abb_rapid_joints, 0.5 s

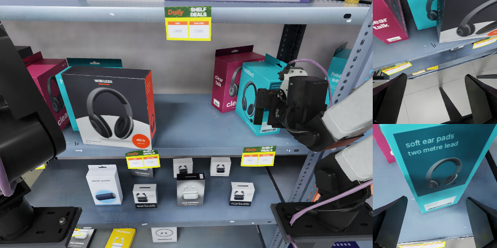R joints 15 67 3 51 22 4, 301 -288 96, 97 -11 -20, -11 -99 1, 87. L joints 56 39 45 -70 56 59, 170 341 201, 82 -26 -51, -30 -95 0, 86. Camera -256 -4 424, 84 -3 -55, -3 -100 1
T_ROB_R: MoveAbsJ [15.5,66.7,2.7,51.2,21.8,4.1], vmax, fine, tool0;
T_ROB_R: g_MoveTo 86.6;
T_ROB_L: MoveAbsJ [55.7,38.9,44.8,-70.1,55.5,59.4], vmax, fine, tool0;
T_ROB_L: g_MoveTo 85.9;

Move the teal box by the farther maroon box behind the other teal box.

T_ROB_R: MoveAbsJ [7.8,67.1,3.0,52.4,10.9,1.6], vmax, fine, tool0;
T_ROB_R: g_MoveTo 86.8;
T_ROB_L: g_MoveTo 87.0;
